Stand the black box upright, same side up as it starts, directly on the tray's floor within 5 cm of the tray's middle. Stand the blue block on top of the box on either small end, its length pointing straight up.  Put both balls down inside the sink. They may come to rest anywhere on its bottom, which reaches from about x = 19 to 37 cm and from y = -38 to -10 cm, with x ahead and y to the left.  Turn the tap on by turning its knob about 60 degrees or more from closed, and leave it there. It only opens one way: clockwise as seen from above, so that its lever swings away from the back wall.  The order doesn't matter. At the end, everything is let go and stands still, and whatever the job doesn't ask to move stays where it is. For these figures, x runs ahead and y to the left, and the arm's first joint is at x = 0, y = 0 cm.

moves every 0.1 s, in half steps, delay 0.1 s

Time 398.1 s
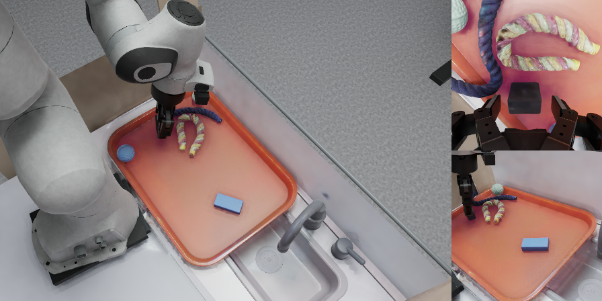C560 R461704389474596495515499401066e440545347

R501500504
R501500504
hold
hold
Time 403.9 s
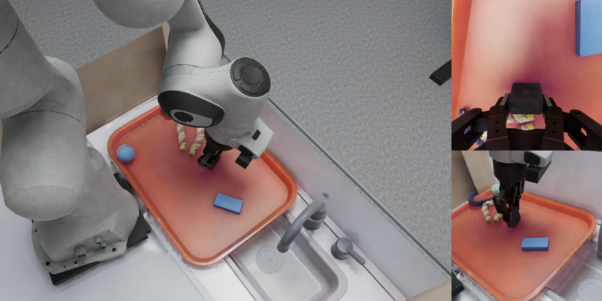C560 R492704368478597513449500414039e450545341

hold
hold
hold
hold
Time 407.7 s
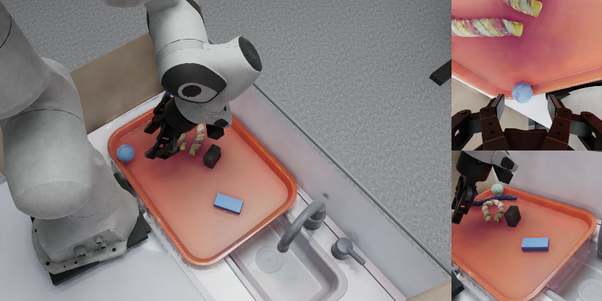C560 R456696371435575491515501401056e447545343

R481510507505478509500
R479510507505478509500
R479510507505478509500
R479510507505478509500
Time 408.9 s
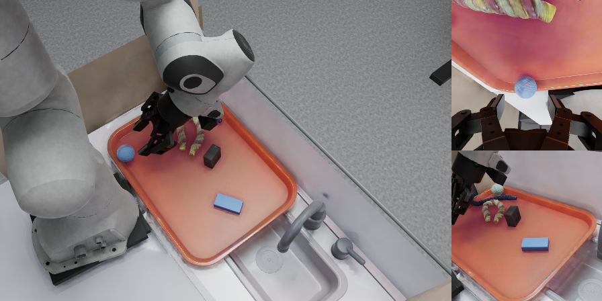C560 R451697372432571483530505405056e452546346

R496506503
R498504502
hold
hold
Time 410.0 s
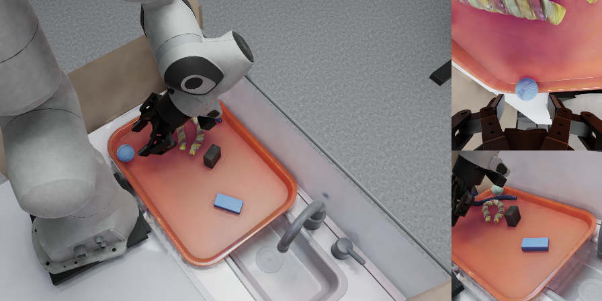C560 R449699372432571481533506406056e455547348

R462534489
R465530493
R469526496
R473522498
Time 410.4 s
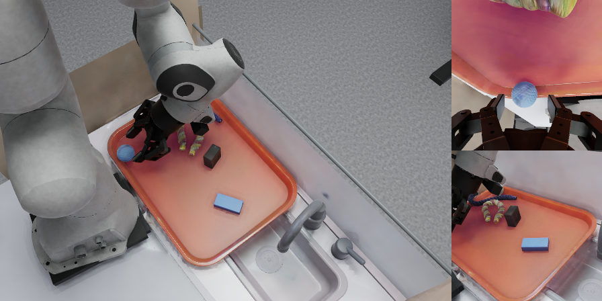C560 R446703371432570480534506406056e458548350

R475520498
R477518497
R477516497
R479514495
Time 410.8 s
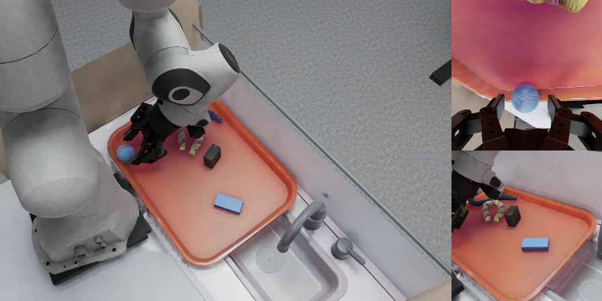C560 R444705371432570480533506406056e460549351

R481512497
R483510496
R486508498
R488506498
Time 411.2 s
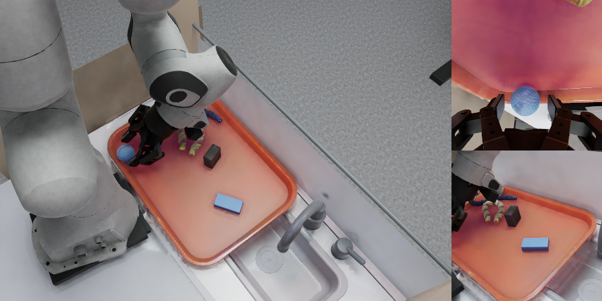C560 R442706370431570480533506406056e461550352

R488506498
R490506497
R492504497
R493502497
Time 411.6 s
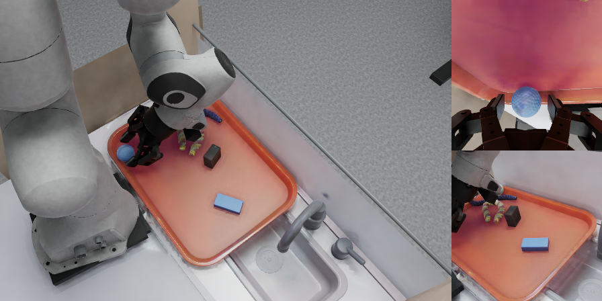C560 R441707370431570482532506405056e461550352

hold
hold
hold
hold
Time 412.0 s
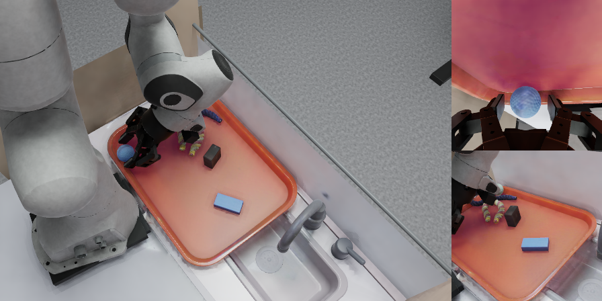C560 R441707370431570482531506405056e461550352

R502500502500500498460
R502500502500500498460
R502498502500500500460
R500498500500500500460
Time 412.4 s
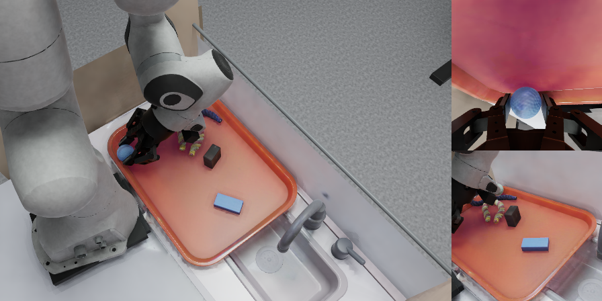C560 R441707370432571482531506405037e461550352

R500498500500500500466
R500498500500500500466
R500498500500500500466
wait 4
R504482501
R507468503
R518452501
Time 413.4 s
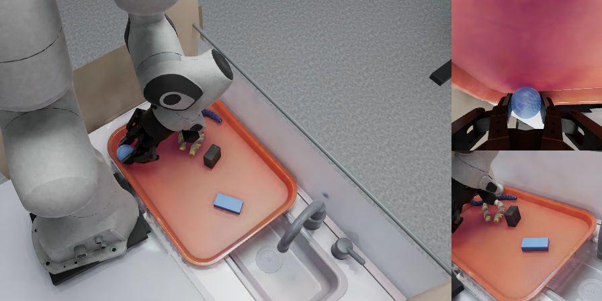C560 R441707370432571482531506405034e460549352

R530442500502502498490
R553446490503512495490
R574454479503520493490
R590466463505530493490
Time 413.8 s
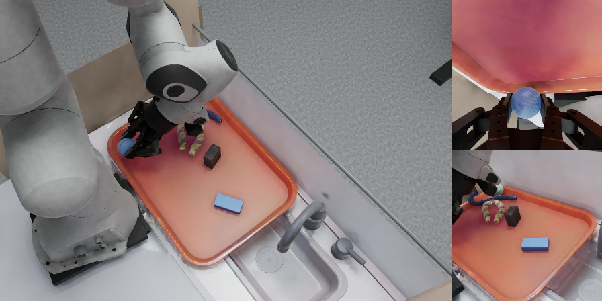C560 R444701371432571484530507405034e453547348

R595476448505534493490
R583484446505528495490
R578490440505528493490
R576492436505530491490
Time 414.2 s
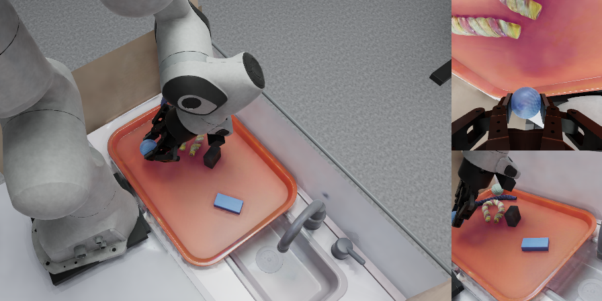C560 R459698367434575501511511401034e450545341

R574494439503528490490
R579496432504530485490
R581498430504532483490
R573498433504528483490
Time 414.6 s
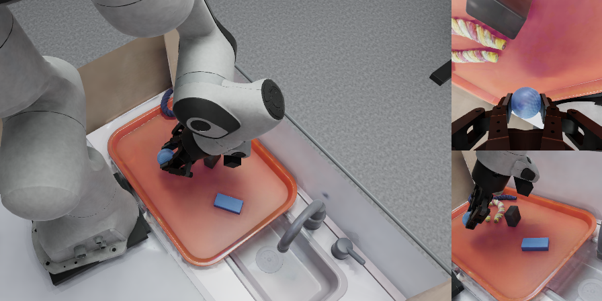C560 R470697360440578514495514401034e450544337

R572500427503530481490
R572500423501530482490
R562500428502528484490
R562500424501530482490
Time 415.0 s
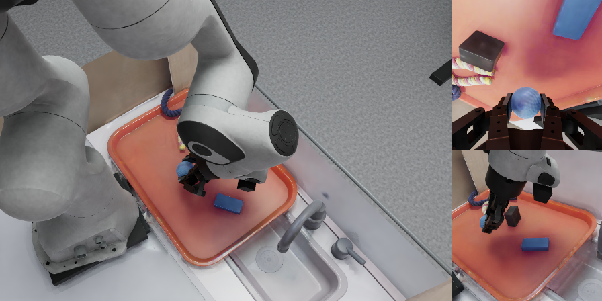C560 R479697353449582525482518403034e449544334

R563500422501532480490
R555500431499528482490
R554500429501530480490
R558500427501534478490
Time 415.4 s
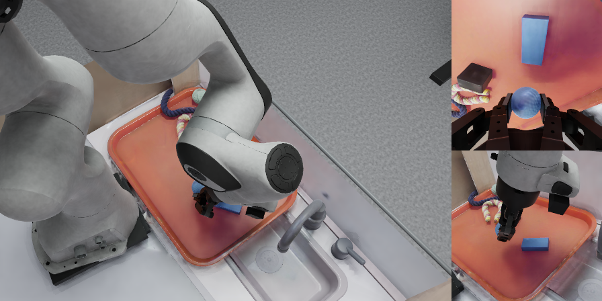C560 R489698343463587533468521408034e448544331

R549500436501530480490
R548500428499532478490
R549500422499536476490
R541498433497530480490
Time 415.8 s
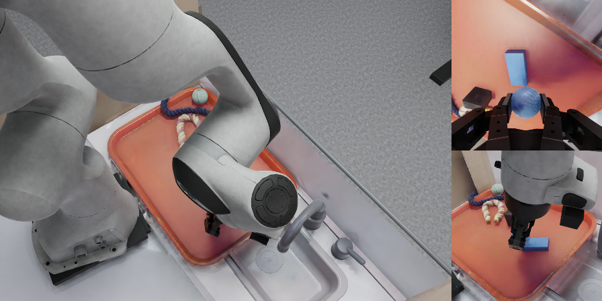C560 R497698334479590538456526414034e447544328

R538498426497532480490
R541498421495534479490
R533498435495528480490
R532498427493532481490
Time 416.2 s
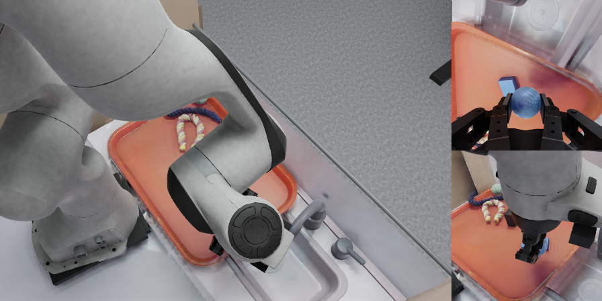C560 R503698326493592538447529421034e447544327

R535498418491536479490
R526500431491528483490
R527500423488530484490
R531500419486534484490
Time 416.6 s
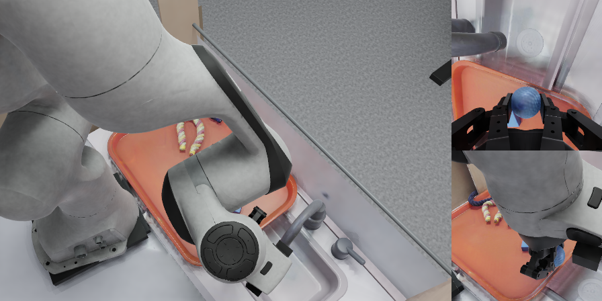C560 R509697316510594534437532430034e447544326

R524500432488528488490
R532502427486530488490
R545502421486534488490
R541504431486528490490
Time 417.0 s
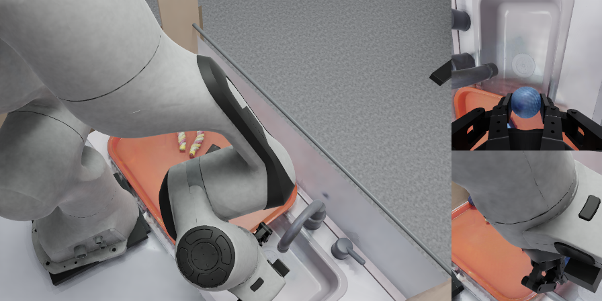C560 R513696308522594526429534438034e447544326

R557512433485528494490
R569520435483532494490
R563524446486526498490
R573538457486524500490
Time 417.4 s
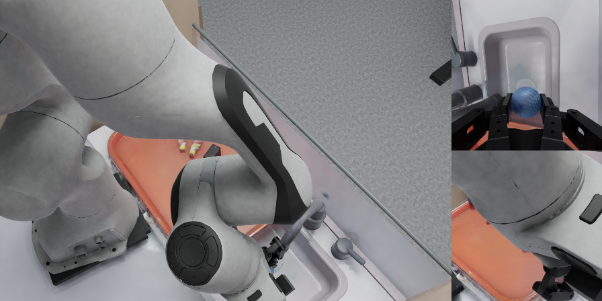C560 R521694299534593514422536449034e452545326

R582548466486526502490
R573548471486520504490
R575562477487518506490
R576576481489516508490
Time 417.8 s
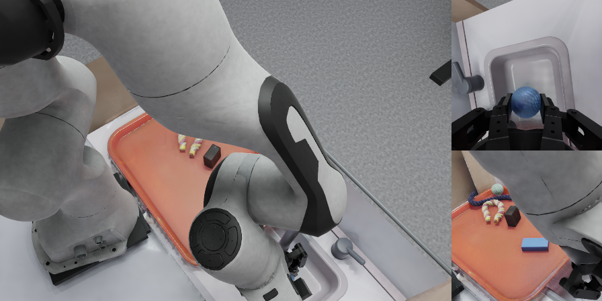C560 R531698298536593506417535457034e464548326

R566572480491512505490
R555582478491508507490
R545584475493506507490
R536580472493504507490
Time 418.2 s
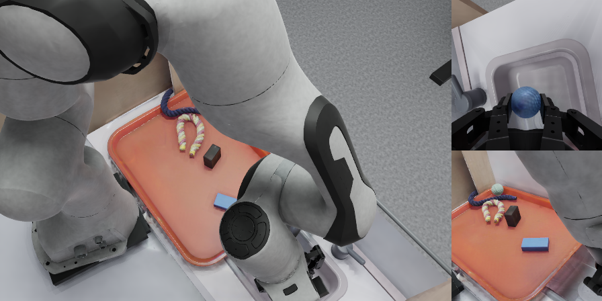C560 R538706299535594503414533461034e477554327

R528562470495502505490
R524554470494502503490
R522546473
R523542474
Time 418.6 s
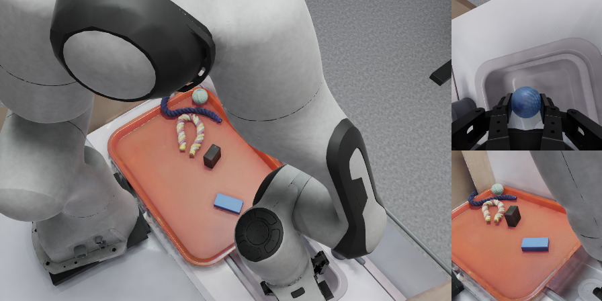C560 R540713298533594501413531461034e484559328

R521540479
R519534479
R517534479
R517534479
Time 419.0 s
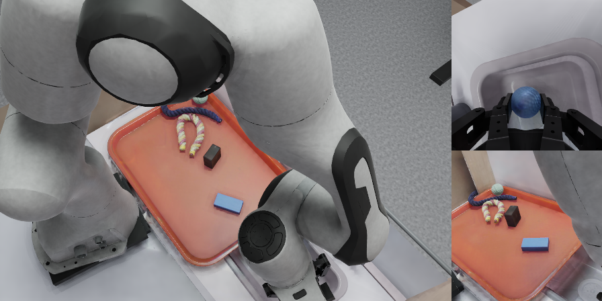C560 R542716298533594500413531461034e488562329

R517534479
R515534480
R516532482
R513528480
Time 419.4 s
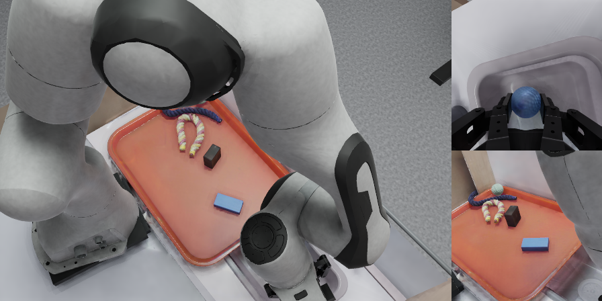C560 R542718298533594501413531461034e490563329

R513524480
R511520480
R511518478
R511516478
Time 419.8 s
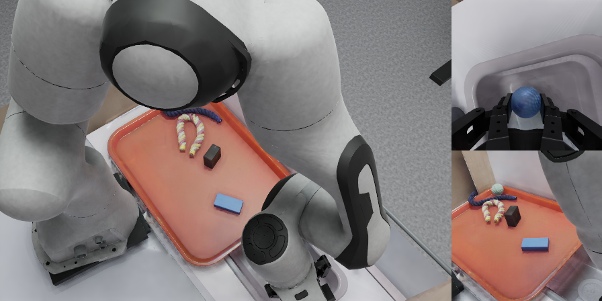C560 R543719298533594500413531461034e491565329

R511516478
R509516480
R506514487
R503508495
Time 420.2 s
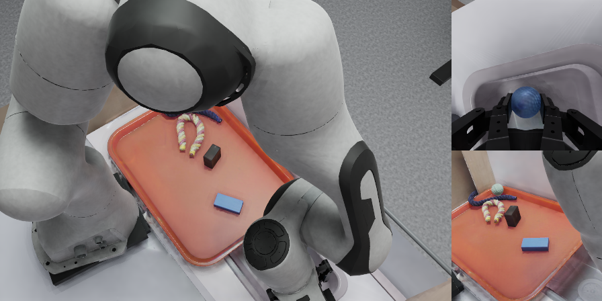C560 R544720296534594500413531461034e492566329

hold
R501498504
R499494504
R498494502
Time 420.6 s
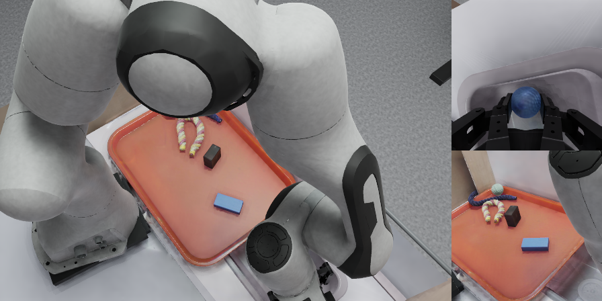C560 R544722296533594500413530461034e494567329

R498494500
R498494500
R498494500
R498494500
R498494500
R498494500
R498494500500500498522
R498494502500500498522
R496496503500498500522
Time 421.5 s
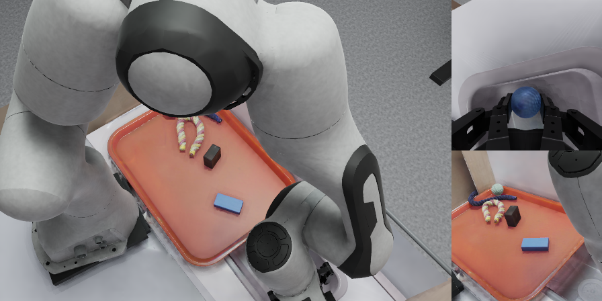C560 R544722296533594499413531461037e494567329

R496496503500498500516
R494498503
R494500503
R494500503
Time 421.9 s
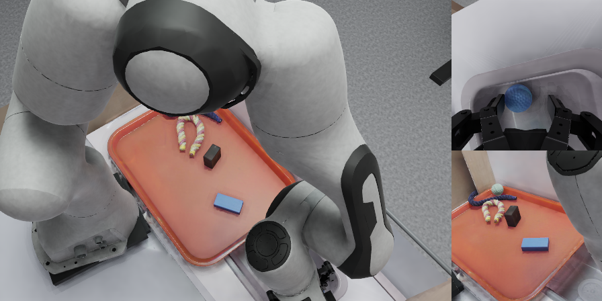C560 R544721296534594499413531461056e493567329

hold
hold
hold
hold
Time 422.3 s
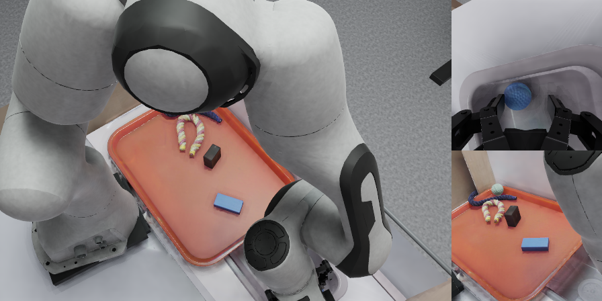C560 R544721296534594499413531461056e492566329

hold
R498486500
R494470499
R483446492502502500500
R472426486502508500500
R451410481502518500500
R435402481504524497500
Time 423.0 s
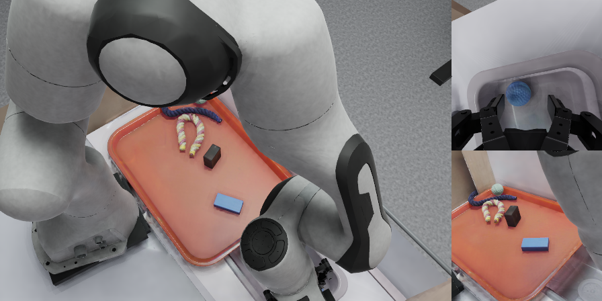C560 R541714294534594499413531461056e486561329

R420412493504526499500
R412422507504528499500
R412434517504528501500
R414446531505528503500
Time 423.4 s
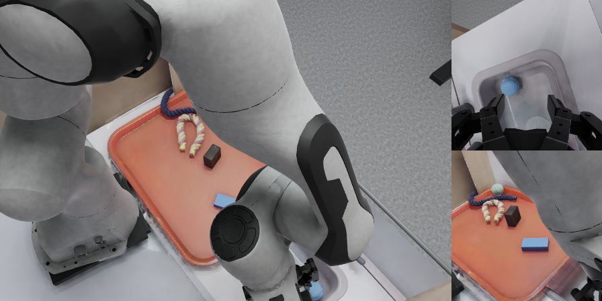C560 R531704293534594496410532470056e474553327

R415454543505528505500
R420458548505528505500
R428464559505526503500
R435468568505524503500
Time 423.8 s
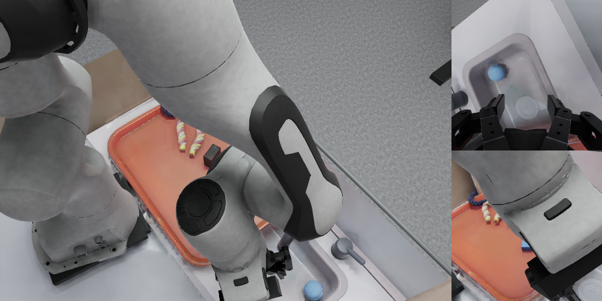C560 R517698300531595495406530483056e460547329

R440470575505522503500
R449474582505520503500
R456476589505518503500
R463478592504518501500
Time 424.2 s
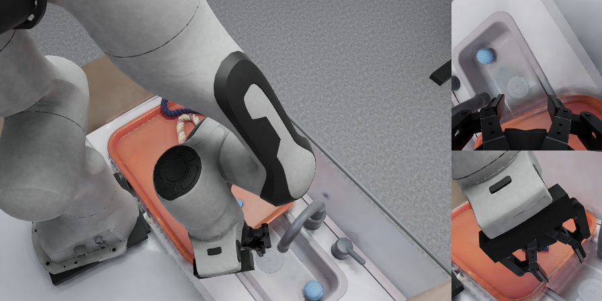C560 R509695310529596496405528491056e452545331

R475482566502516502500
R477484566504514501500
R480484568504514499500
R475486580506516501500
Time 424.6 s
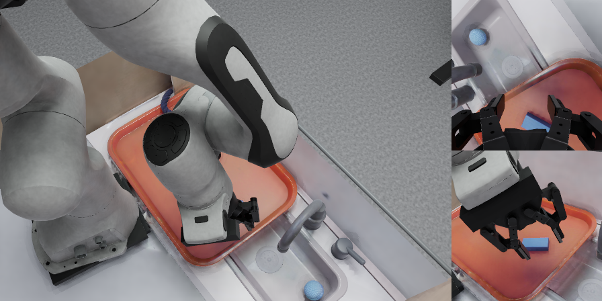C560 R504694323528596498404528496056e446544333

R481486563504512499500
R481486567506512499500
R480486572508512499500
R478486582510514501500
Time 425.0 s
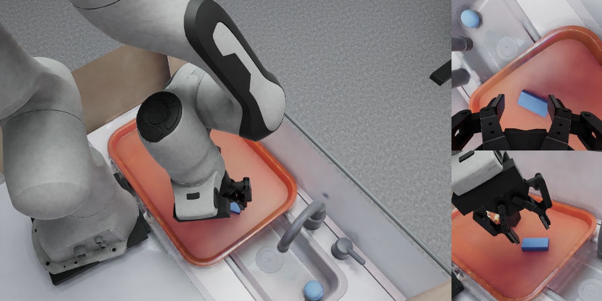C560 R501693334527596502404527501056e443543335

R483486565506510499500
R482488569508510501500
R480488574510510501500
R476490584514512500500
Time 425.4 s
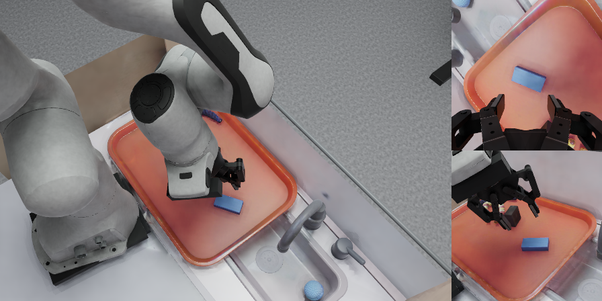C560 R498693344527596506404527503056e441543335

R481490567512510498500
R484492573514510498500
R483494581518508499500
R479498592522508501500
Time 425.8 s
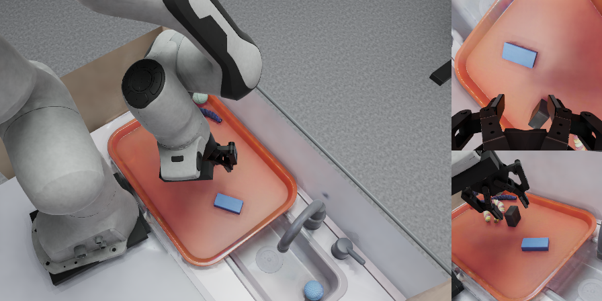C560 R495693354527596511404527507056e439543336

R483498575518508501500
R481500578520508501500
R483504581525508502500
R481506594529508502500
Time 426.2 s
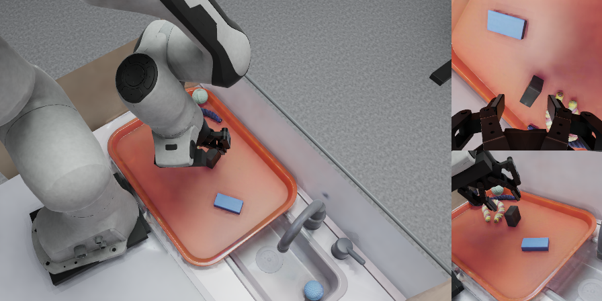C560 R491693367527594522404525510056e438543336

R483506575523508503500
R477508576523506505500
R475512580525506508500
R471516593530506510500
